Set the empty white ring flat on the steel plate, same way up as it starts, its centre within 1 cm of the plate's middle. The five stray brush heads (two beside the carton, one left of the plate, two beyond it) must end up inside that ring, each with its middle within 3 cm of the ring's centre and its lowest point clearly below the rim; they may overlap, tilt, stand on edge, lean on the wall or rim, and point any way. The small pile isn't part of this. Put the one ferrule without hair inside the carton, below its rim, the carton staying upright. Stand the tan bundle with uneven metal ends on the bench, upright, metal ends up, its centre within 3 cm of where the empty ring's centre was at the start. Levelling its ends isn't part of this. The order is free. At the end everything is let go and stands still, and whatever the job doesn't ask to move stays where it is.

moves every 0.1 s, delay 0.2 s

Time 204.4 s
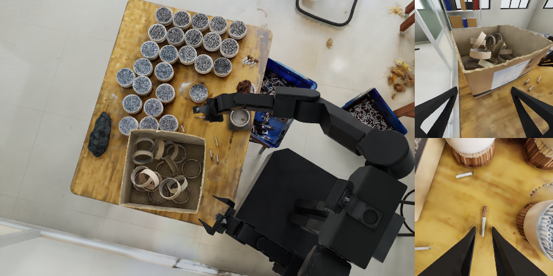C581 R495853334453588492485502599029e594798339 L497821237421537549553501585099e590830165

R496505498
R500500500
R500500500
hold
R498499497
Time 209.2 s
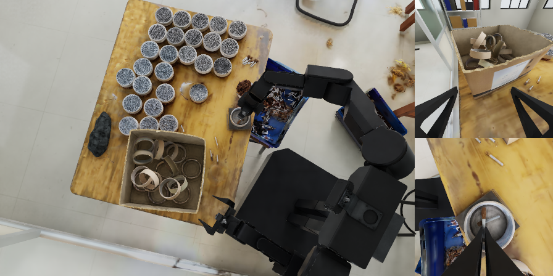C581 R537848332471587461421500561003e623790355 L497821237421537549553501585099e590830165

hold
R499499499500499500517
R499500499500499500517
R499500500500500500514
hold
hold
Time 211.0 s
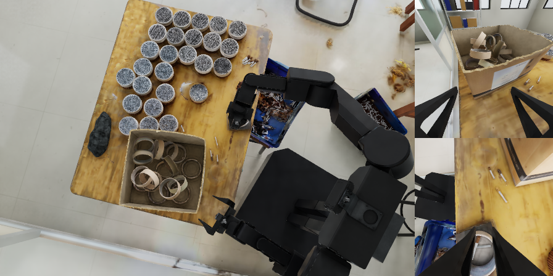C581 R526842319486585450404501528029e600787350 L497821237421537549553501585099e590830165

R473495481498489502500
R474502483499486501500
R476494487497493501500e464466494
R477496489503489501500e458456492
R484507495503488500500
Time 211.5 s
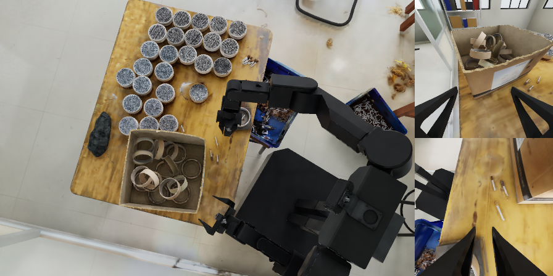C581 R515844309494583444401500511029e584781343 L497821237421537549553501585099e590830165

R487512495503490498500
R489512493503491499500
R491510500503495500500
R494509506504498500500
R495505506503499500500
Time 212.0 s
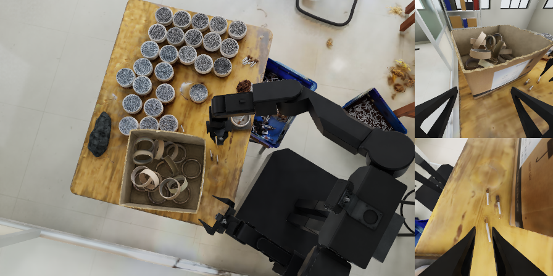C581 R510849303504582443400500494029e569770336 L497821237421537549553501585099e590830165

R496502506e491490493
R496501503e492491494
R496500508503499500500
R495499507
R495500507503499501500
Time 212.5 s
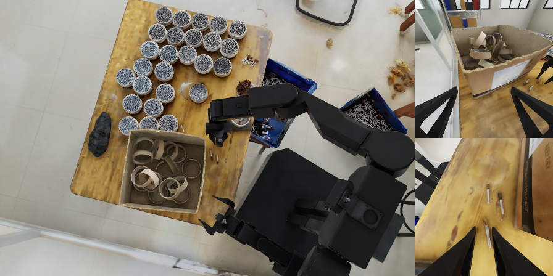C581 R510853303505582443400501494029e566769332 L497821237421537549553501585099e590830165

R496501506503499501500
R496504506504500501500
R497506505503500501500
R496504506503500501500
R497503506503500501500
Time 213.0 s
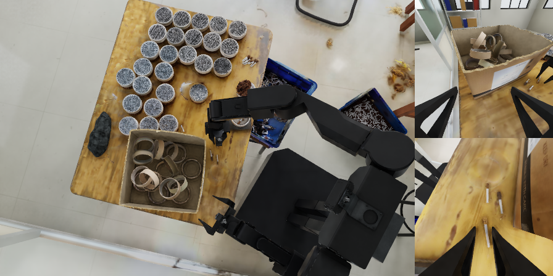C581 R509853304504582443400501493029e565769331 L497821237421537549553501585099e590830165

R498503506503499501500
R498503506503499501500
R498503506504500501500
R498503506504500501500
R498503506
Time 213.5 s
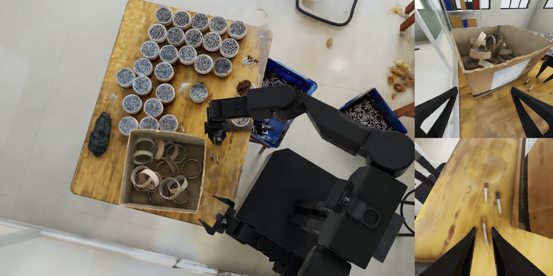C581 R509853304504582443400501493029e564769331 L497821237421537549553501585099e590830165

R498503506
R498503506
R498503506503500501472
R498503506503500501472
R500503505502500500485
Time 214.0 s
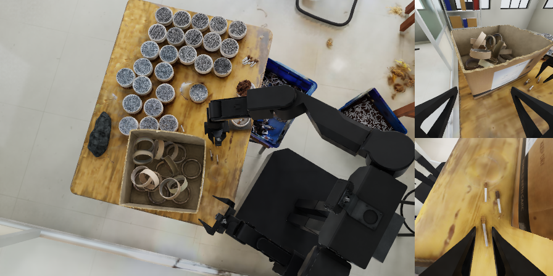C581 R509853304504582444400500493015e564769331 L497821237421537549553501585099e590830165

R501501503
R502501504
R502501503
R501497502
R501492502
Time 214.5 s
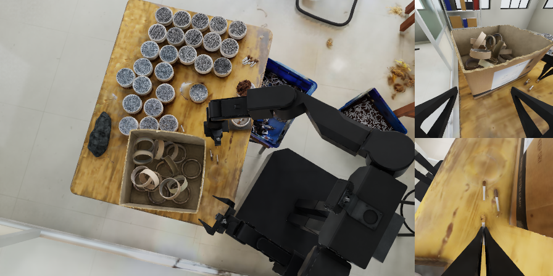C581 R508853304503583444400500494003e565769331 L497821237421537549553501585099e590830165

R504481505
R507471508501501501498
R515465519501502502498
R521461528501502503498
R523469531501502503498
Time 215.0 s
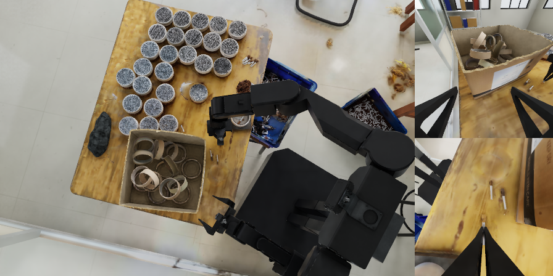C581 R514848307505585447400504496003e571768338 L497821237421537549553501585099e590830165

R522477528501501504498e531481530
R520484522501501503498e524480523
R524489527504499501498
R524492528503501501498
R523495525502501500498
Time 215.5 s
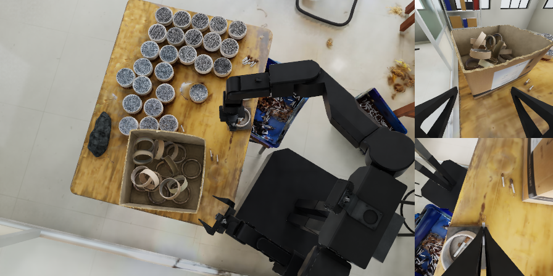C581 R527840322500585448400501501003e586763353 L497821237421537549553501585099e590830165

R513495514
R508502509502500501498
R506506509e501489503
R508509509e499489502
R511507514503500498498
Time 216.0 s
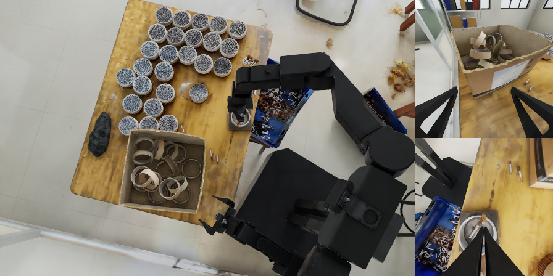C581 R531842327497585448400499504003e592761357 L497821237421537549553501585099e590830165

R502500512
R498499507
R497502507
R498504507
R500507507
